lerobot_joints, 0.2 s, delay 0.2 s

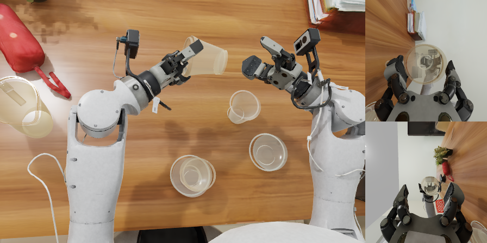R joints -72 -86 92 -98 3 18 57, 505 -70 292, 58 81 0, 0 0 -100, 96. L joints 79 -88 -90 -103 0 12 -52, 486 71 280, 63 -78 -4, -2 -8 100, 95. Camera 149 206 864, 29 -18 -94, -1 -98 18
{"right_j1.pos": -72.1, "right_j2.pos": -85.6, "right_j3.pos": 92.4, "right_j4.pos": -98.4, "right_j5.pos": 3.1, "right_j6.pos": 17.7, "right_j7.pos": 56.9, "right_grip.pos": 80, "left_j1.pos": 79.4, "left_j2.pos": -87.5, "left_j3.pos": -90.3, "left_j4.pos": -102.9, "left_j5.pos": 0.2, "left_j6.pos": 11.9, "left_j7.pos": -51.6, "left_grip.pos": 79}

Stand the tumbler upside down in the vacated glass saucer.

{"right_j1.pos": -72.1, "right_j2.pos": -85.6, "right_j3.pos": 92.4, "right_j4.pos": -98.4, "right_j5.pos": 3.1, "right_j6.pos": 17.7, "right_j7.pos": 56.9, "right_grip.pos": 79, "left_j1.pos": 78.2, "left_j2.pos": -90.9, "left_j3.pos": -89.8, "left_j4.pos": -101.3, "left_j5.pos": -0.5, "left_j6.pos": 12.8, "left_j7.pos": -49.4, "left_grip.pos": 50}
